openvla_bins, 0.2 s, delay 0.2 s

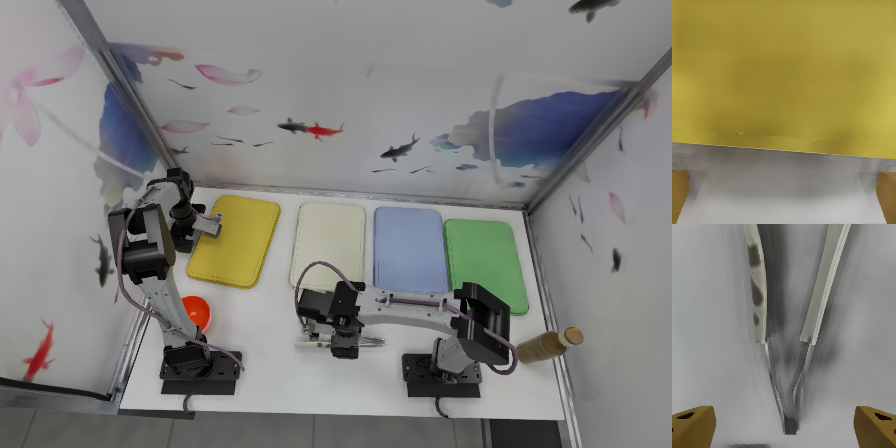R 28 276 871, 3 52 85, 8 -85 52, 70. L -449 31 1092, -12 51 85, -8 85 -52, 93. Camera 979, 1 -51 -86

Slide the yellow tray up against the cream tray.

128 128 128 128 128 128 189 128 128 128 128 128 128 255
